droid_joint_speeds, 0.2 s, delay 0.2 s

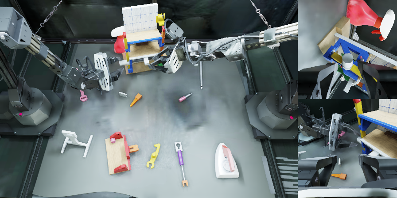R joints -18 -2 36 -14 -8 27, 133 3 185, 22 86 -46, 91 -35 -22, 39. L joints 11 10 60 127 55 84, 203 140 90, 77 -54 -35, 49 13 86, 35. Camera -428 0 810, 54 2 -84, 2 -100 -1

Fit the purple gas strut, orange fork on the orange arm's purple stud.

[0.22, 0.06, -0.12, 0.28, 0.77, 0.78, 0.34, -0.63, -0.05, -0.80, -1.61, 0.49, 1.43, 0.42]
